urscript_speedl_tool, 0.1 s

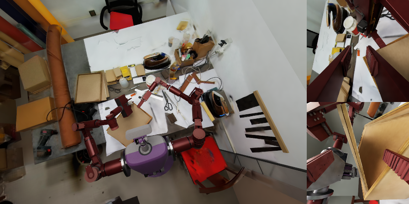R -132 1164 231, -58 10 -81, -17 96 24, 92. L -190 1101 268, 33 77 55, 38 42 -82, 26. Camera 1417, 0 97 23, 100 0 0

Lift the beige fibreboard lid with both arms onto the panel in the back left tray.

speedl(in_tool([-0.019, -0.038, 0.030, 0.11, 0.07, -0.33]), a=5) # right
rq_move(0) # right
speedl(in_tool([0.000, 0.000, 0.000, 0.00, 0.00, 0.00]), a=5) # left
rq_move(182) # left
